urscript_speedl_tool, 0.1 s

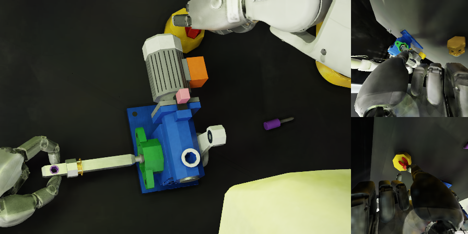R 242 798 430, 11 92 37, 97 -1 -26, 28, tips -47 -79 198, -43 -112 197, -22 -77 100, -1 -79 92, 17 -86 81. L 22 824 167, 77 61 19, -23 -1 97, 14, tips -42 87 192, -41 109 194, -21 76 100, 0 78 94, 19 84 83. Camera 900, 23 93 30, 97 -24 0

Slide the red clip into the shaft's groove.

speedl(in_tool([-0.003, 0.007, 0.002, -0.01, 0.00, -0.03]), a=5) # right
rq_move(173) # right
set_thumb([0.000, 0.000, 0.000]) # right
set_index([0.000, 0.000, 0.000]) # right
set_middle([0.000, 0.000, 0.000]) # right
set_ring([0.000, 0.000, 0.000]) # right
set_little([0.000, 0.000, 0.000]) # right
speedl(in_tool([0.000, 0.000, 0.000, 0.00, 0.00, 0.00]), a=5) # left
rq_move(255) # left
set_thumb([0.000, 0.000, 0.000]) # left
set_index([0.000, 0.000, 0.000]) # left
set_middle([0.000, 0.000, 0.000]) # left
set_ring([0.000, 0.000, 0.000]) # left
set_little([0.000, 0.000, 0.000]) # left
